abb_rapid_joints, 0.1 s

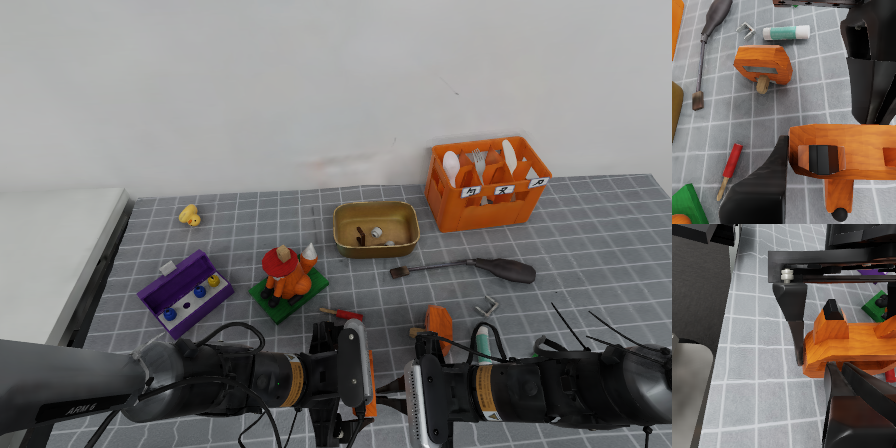R joints 48 97 -21 -43 -36 -6, 165 -7 92, 16 76 -63, 97 1 25, 3. L joints -41 94 -26 57 -22 -14, 187 25 82, 20 -63 -75, -97 -2 -24, 82. Camera 11 42 616, 66 2 -75, -1 -100 -3
T_ROB_R: MoveAbsJ [47.7,96.6,-21.2,-43.1,-35.8,-5.6], vmax, fine, tool0;
T_ROB_R: g_MoveTo 3.5;
T_ROB_L: MoveAbsJ [-41.2,93.6,-25.5,56.9,-22.3,-14.1], vmax, fine, tool0;
T_ROB_L: g_MoveTo 82.0;

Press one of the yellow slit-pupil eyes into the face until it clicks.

T_ROB_R: MoveAbsJ [45.5,96.0,-20.3,-45.9,-37.6,-5.2], vmax, fine, tool0;
T_ROB_R: g_MoveTo 0.0;
T_ROB_L: MoveAbsJ [-40.8,93.9,-25.4,55.9,-23.7,-12.8], vmax, fine, tool0;
T_ROB_L: g_MoveTo 41.1;
